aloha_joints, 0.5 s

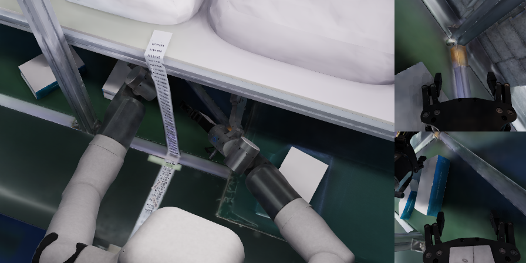R joints 52 5 -79 -62 111 7 -14, 543 196 39, 53 72 -45, 23 -63 -74, 70. L joints -38 19 17 -56 -73 0 39, 694 413 71, 79 41 -45, 61 -53 59, 70. Camera -62 -63 1279, 40 16 -90, 38 -93 0
[-0.667, 0.326, 0.298, -0.984, -1.275, -0.002, 0.674, 1.00, 0.913, 0.096, -1.372, -1.084, 1.937, 0.117, -0.250, 1.00]

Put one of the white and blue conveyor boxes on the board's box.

[-0.938, 0.355, 0.483, -0.669, -1.472, -0.129, 0.936, 1.00, 0.913, 0.096, -1.372, -1.084, 1.937, 0.117, -0.250, 1.00]
